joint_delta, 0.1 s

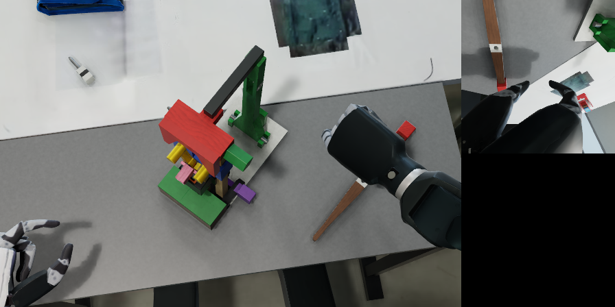R joints -44 -56 58 -25 -59 12 28, 448 -183 86, 51 -14 -85, 58 78 22, 30, tips 20 92 173, 21 141 190, 2 93 123, -16 98 125, -34 101 121. L joints 12 35 2 -20 -4 -13 1, 335 242 148, 43 -90 -8, 79 34 51, 29, tips 11 91 169, 14 140 181, 20 94 118, 37 92 111, 53 94 119. Camera 182 26 1018, 27 -3 -96, -11 -99 0

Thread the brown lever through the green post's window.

R525504482491474498589505t500500500i500500500r500500500 L540498520466510498516505t500501500i500500500
